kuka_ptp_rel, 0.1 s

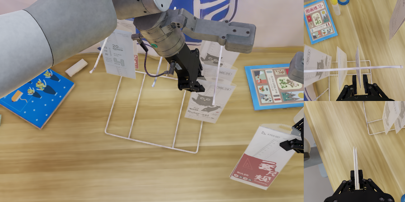R joints 123 74 -124 -109 57 44 65, 331 -200 278, -9 53 -84, 92 -27 -27, 7. L joints -105 16 115 -71 -63 24 -58, 456 -42 252, -11 -48 -87, -99 17 4, 14. Camera 139 42 884, 40 2 -92, 4 -100 0

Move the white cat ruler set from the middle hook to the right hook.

R: GRIP(0.0)
L: PTP_REL {A1 -0.10, A2 -0.04, A3 0.00, A4 0.11, A5 0.02, A6 0.02, A7 -0.13}
L: GRIP(17.4)
